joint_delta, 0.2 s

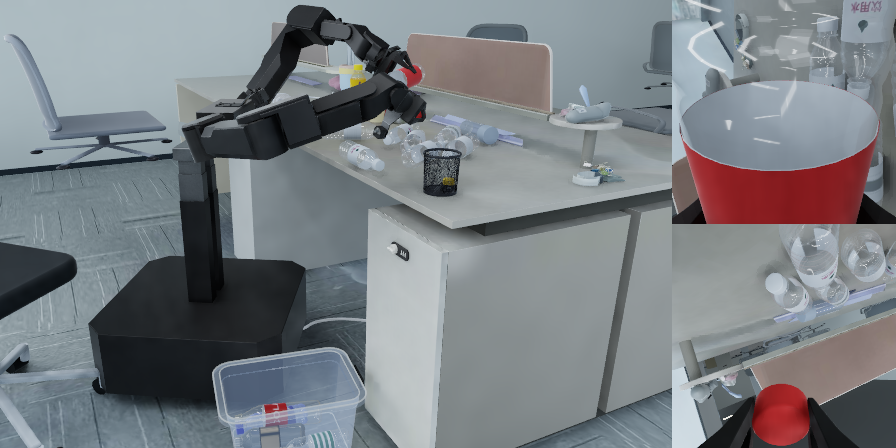R joints -108 52 90 -71 55 -18 -57, 567 -242 913, 46 75 -48, -69 64 35, 29. L joints -35 -160 53 85 59 -29 -23, 539 47 969, 78 -32 -54, -46 31 -84, 58. Camera 528 -1825 1189, -10 93 -34, 99 11 0

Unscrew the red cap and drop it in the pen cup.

R459457535552503635441489 L501501499498500498500490
